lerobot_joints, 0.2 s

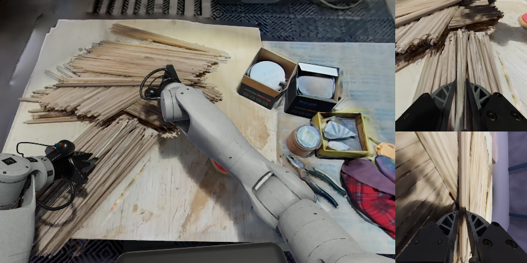R joints -55 -89 44 -68 -56 33 41, 595 77 55, 70 23 -68, 70 -4 71, 13. L joints 110 -59 -111 -111 15 40 -69, 354 298 48, 44 -37 -82, -64 -76 0, 23. Camera 102 -2 789, 39 -2 -92, -6 -100 0
{"right_j1.pos": -54.8, "right_j2.pos": -89.3, "right_j3.pos": 43.7, "right_j4.pos": -67.7, "right_j5.pos": -55.7, "right_j6.pos": 32.7, "right_j7.pos": 41.0, "right_grip.pos": 16, "left_j1.pos": 110.5, "left_j2.pos": -59.4, "left_j3.pos": -111.1, "left_j4.pos": -110.8, "left_j5.pos": 14.9, "left_j6.pos": 40.0, "left_j7.pos": -68.9, "left_grip.pos": 29}

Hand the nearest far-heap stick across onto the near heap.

{"right_j1.pos": -54.8, "right_j2.pos": -89.3, "right_j3.pos": 43.7, "right_j4.pos": -67.7, "right_j5.pos": -55.6, "right_j6.pos": 32.7, "right_j7.pos": 41.0, "right_grip.pos": 0, "left_j1.pos": 110.5, "left_j2.pos": -59.4, "left_j3.pos": -111.1, "left_j4.pos": -110.8, "left_j5.pos": 14.9, "left_j6.pos": 40.0, "left_j7.pos": -68.9, "left_grip.pos": 29}
